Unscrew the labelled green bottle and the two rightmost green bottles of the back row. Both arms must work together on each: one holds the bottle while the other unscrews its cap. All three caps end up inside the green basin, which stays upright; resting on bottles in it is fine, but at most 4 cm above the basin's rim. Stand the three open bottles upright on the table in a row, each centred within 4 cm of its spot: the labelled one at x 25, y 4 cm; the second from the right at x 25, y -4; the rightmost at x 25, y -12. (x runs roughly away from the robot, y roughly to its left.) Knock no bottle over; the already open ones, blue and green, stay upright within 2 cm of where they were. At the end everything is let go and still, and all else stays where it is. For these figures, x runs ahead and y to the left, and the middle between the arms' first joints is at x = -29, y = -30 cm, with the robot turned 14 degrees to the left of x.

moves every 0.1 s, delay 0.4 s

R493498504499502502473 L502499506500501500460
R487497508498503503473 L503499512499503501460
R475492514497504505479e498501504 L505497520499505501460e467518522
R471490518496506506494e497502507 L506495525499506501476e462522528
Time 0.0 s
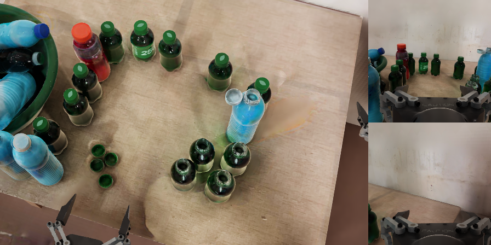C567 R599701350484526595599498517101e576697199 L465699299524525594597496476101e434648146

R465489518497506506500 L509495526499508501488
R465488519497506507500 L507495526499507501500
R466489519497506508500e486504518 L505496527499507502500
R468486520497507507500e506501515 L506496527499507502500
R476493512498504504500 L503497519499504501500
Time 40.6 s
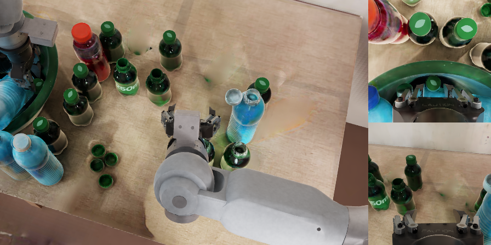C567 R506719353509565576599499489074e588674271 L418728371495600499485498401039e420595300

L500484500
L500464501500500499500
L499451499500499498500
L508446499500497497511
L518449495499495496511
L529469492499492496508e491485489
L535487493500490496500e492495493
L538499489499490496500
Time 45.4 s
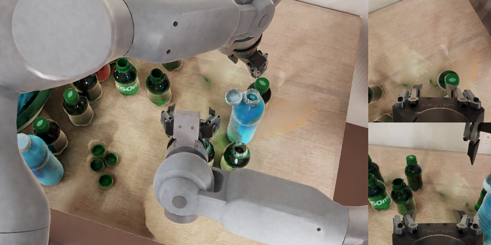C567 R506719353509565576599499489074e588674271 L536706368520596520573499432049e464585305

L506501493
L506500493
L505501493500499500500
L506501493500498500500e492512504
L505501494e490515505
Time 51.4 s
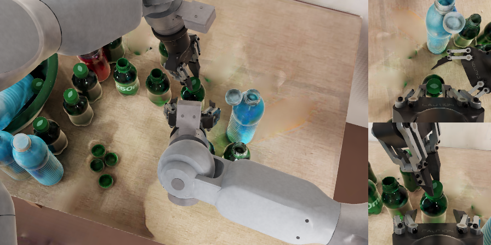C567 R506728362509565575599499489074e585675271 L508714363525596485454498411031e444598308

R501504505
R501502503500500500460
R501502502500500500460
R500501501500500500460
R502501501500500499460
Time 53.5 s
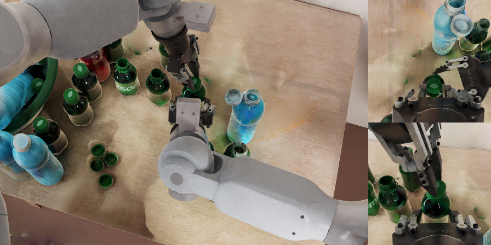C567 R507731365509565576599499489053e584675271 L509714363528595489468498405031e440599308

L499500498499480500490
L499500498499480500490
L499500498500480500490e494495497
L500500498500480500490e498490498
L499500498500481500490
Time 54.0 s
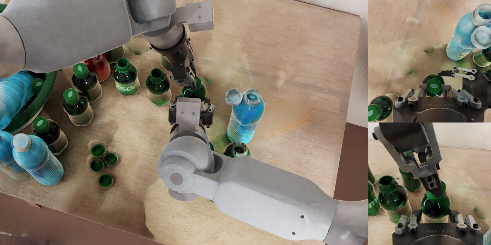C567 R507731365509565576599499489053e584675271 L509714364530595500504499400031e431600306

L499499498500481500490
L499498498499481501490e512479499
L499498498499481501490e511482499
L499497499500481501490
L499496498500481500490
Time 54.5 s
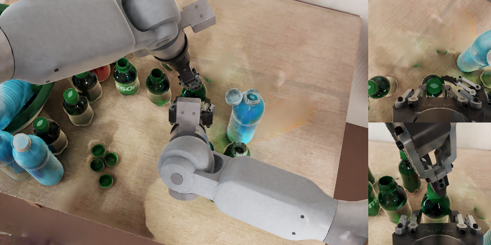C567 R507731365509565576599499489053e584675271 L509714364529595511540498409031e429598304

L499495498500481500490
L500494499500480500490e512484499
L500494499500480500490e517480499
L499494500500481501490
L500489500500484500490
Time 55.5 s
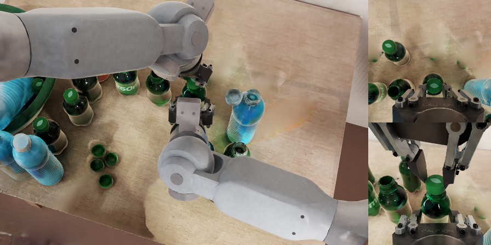C567 R507731365509565576599499489053e584675271 L507711364514596526590498456031e436588304

L502497502
L502496502
L502496503
L502496503
L502496503
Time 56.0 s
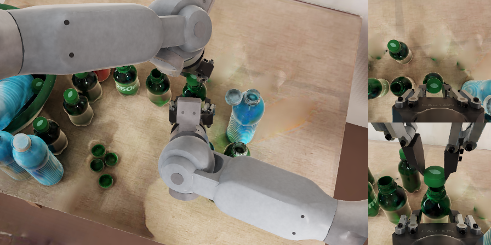C567 R507731365509565576599499489053e584675271 L507707363514596526591498459031e434587303

L502496503
L502496503
L501497502
L500497502
L500498502
L500498501
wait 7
R499500500500500500522 L494500501500502501490
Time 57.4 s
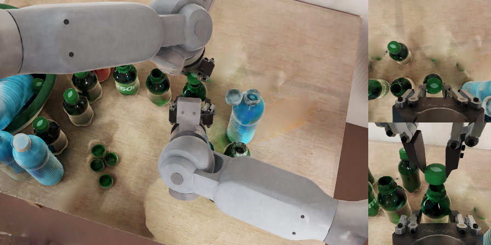C567 R507731365509565576599499489053e584675271 L507706364514595526591498459031e434586303

R499500500500500500522 L488499501499505501490
R499500500500500501520 L475499501498509501490
R498496502500500501507 L465499502497513502490
R498495502 L470500501497509502490
R496492501 L472499502498509501490e501478492
R496490499 L468498501497513502490e511467490
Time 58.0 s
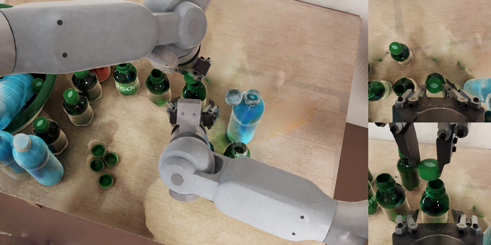C567 R507732364510565575599498489070e584675271 L505705364515596525589498454031e432585302

R495490499 L465498503498511504490
R495487496 L467500502498511503490
R495484492 L465499501498513502490
R494484492 L466499504498510503490
R494483492 L468499503498510503490e507487496
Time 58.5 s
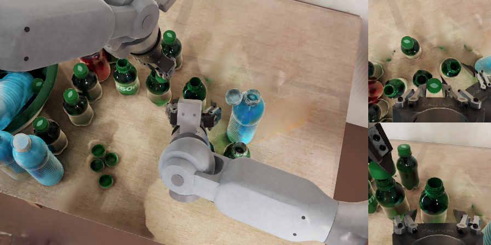C567 R508732363510566575599498488074e585675271 L490704364517597517577498436031e428578298

R495482490 L466498502498513503490e511485496
R494483491 L466498503499511503490
R494484491 L467499503499510503490
R494482491 L466498503499513503490e508492498
R494484493 L468498504499511503490e512492499
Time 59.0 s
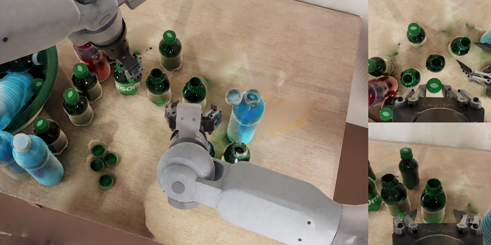C567 R507727359511566575599497488074e586675270 L475703364516598509561497421031e428574295

R495487495 L467498504499511504490
R497490497 L465498505499513504490
R496491498 L468498505499511503490
R496493500e498504496 L469499506499511503490
R497494501e498504496 L465500506499513503490
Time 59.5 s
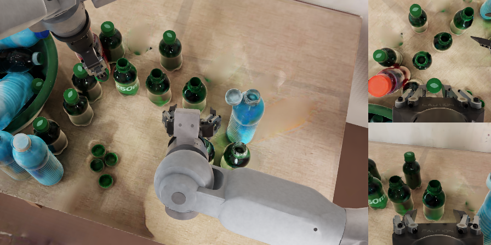C567 R506721354510566575599498488074e587675270 L459702364513599504542498409031e430570294

R496495502 L469500506499510503490
R495494502 L469500507500510503490
R496494502 L467500509500514504490
R496494502 L469501507500511504490
R496494503 L470503508500510503490e490510502
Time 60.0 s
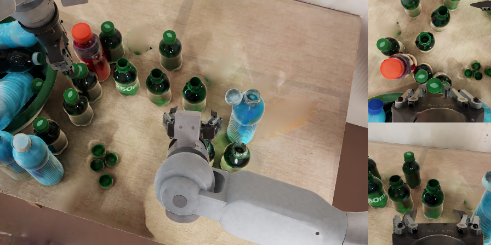C567 R507721352510566574599497488074e587676269 L443702365508600499521498402031e429571294

R496494503 L467505508500513504490e488513503
R496494503 L471505508500510503490
R496494503 L481514506500507502490
R496494503 L482526505500507503490
R497495502 L482532502500506504490
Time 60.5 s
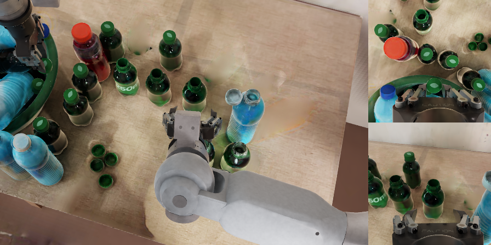C567 R507721352510566574599498488074e587676268 L428702368502600498498498400031e427574295

R498496501 L489518502500503502490
R498497501 L496514502
R499498501e498504496 L498516502500500501490
R499498501e498504496 L500519499
L501514501500501501490
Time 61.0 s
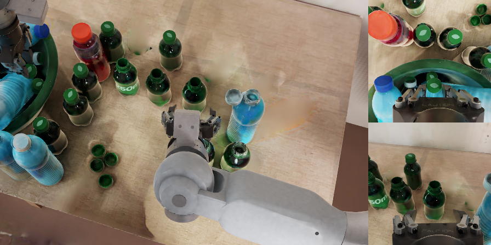C567 R506720353510566575599498488074e587676269 L419712370498600498486498401031e425582298

L501510502
L501509501e497507501
L501505501e496504500
L500505500
L499506500500500501490
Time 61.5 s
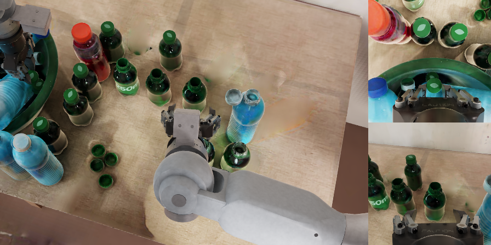C567 R506719353510565575599499488074e586677268 L418719370496600498485498401031e426587301

L499508499
L500507500
L500505500500500501514
L500502501500500501510
L500501501500500501509
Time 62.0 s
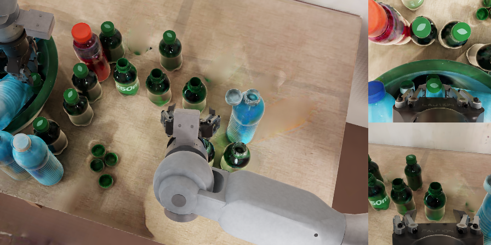C567 R506719353510565575599499489074e586677268 L418722371496600498485498401031e425590301

Re499504496
Re499504496
hold
hold
hold
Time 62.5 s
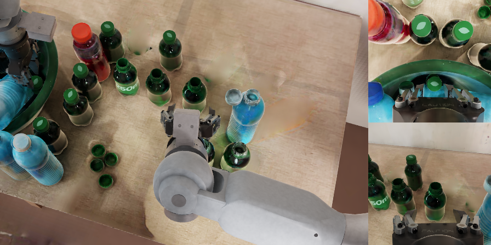C567 R506719353510565575599499489074e586677268 L418724371495600498485498401039e426591302

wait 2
L500494499
L500487499
L500471500
L499461500
L498456501501500500525
L498457499500500500525e488476485
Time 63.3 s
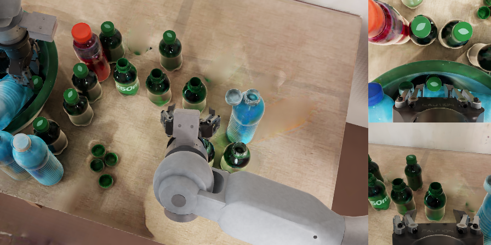C567 R506719353509565575599499489074e586678267 L418723371495600498485497401039e426589301

L499469497500500499519e489484488
L502480500500500499506
L501492498
L500497500
hold
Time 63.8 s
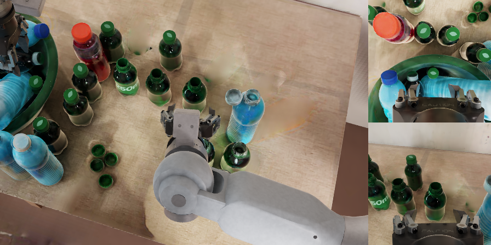C567 R506719353509565575599499489074e586678267 L418703371494600499485498401061e424578296

hold
hold
hold
hold
hold
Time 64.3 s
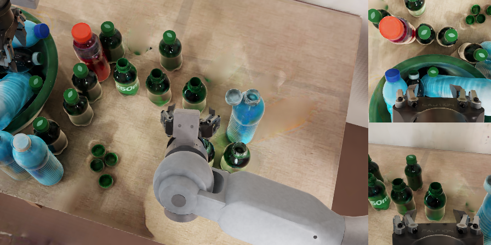C567 R506719353509565575599499489074e586678267 L418700371494600498485497401064e423576295

hold
hold
hold
hold
hold
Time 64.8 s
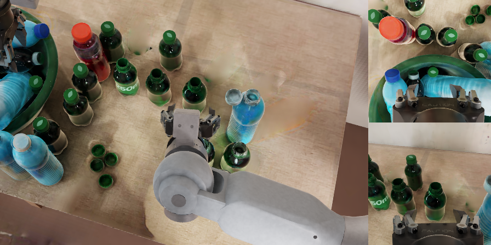C567 R506719353509565575599499489074e586678267 L418700371495600498485497401064e423576295

hold
hold
hold
hold
hold
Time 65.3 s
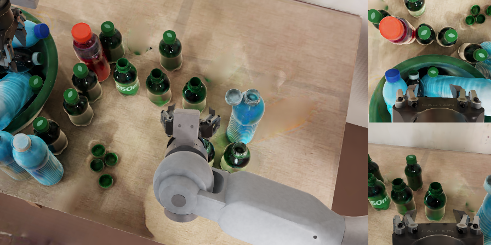C567 R506719353509565575599499489074e586678267 L418700371495600498485497401064e423576295

done
